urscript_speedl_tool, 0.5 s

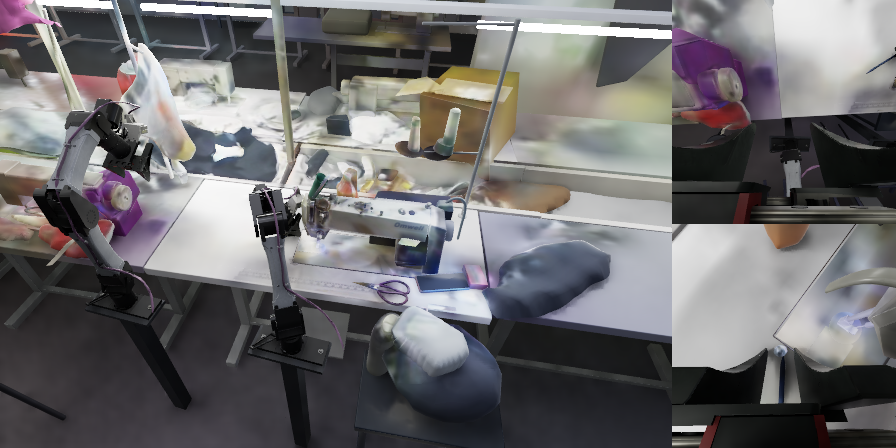R -146 1025 1093, 70 62 35, 45 0 -89, 41. L -639 728 1033, 12 87 48, 97 0 -23, 87. Camera 1044, 0 67 74, 100 0 0

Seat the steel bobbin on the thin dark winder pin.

speedl(in_tool([0.009, -0.007, -0.002, 0.00, 0.00, 0.00]), a=5) # right
rq_move(255) # right
speedl(in_tool([0.000, 0.000, 0.000, 0.00, 0.00, 0.00]), a=5) # left
rq_move(0) # left
